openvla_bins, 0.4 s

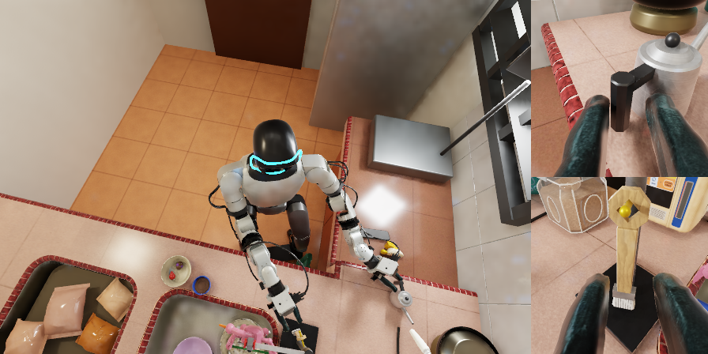R 80 433 777, 43 90 -5, -89 42 -20, 28. L 462 375 925, 75 66 -4, -63 70 -33, 25. Camera 1127, 0 -43 -90

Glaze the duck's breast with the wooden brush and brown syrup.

128 128 128 128 128 128 99 106 108 127 128 128 128 90
